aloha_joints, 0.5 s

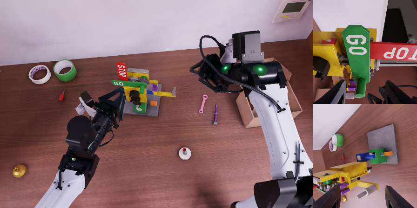R joints 1 94 100 -58 -31 42, 408 -152 314, 52 53 -67, -28 -64 -72, 47. L joints -19 71 37 31 14 -88, 374 86 290, 84 -54 -4, 2 -4 100, 40. Camera -1 1 919, 47 -3 -88, -9 -100 -2
[-0.326, 1.235, 0.649, 0.541, 0.251, -1.533, 0.42, 0.011, 1.632, 1.740, -1.007, -0.548, 0.739, 0.50]

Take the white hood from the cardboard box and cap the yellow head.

[-0.326, 1.235, 0.649, 0.541, 0.251, -1.533, 0.43, -0.147, 1.748, 1.723, -1.019, -0.216, 0.542, 0.50]
